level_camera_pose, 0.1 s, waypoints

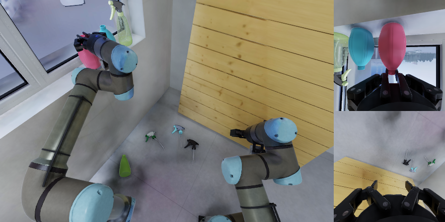R 375 678 404, 8 89 46, -98 -1 19, 88. L -341 327 659, -72 10 69, -69 2 -72, 23. Camera 1099, 1 77 63, 100 -1 0
R594670351508589546402499519088 L415582415428510569431502428023

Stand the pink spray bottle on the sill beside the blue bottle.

L415583415428510569431502428000
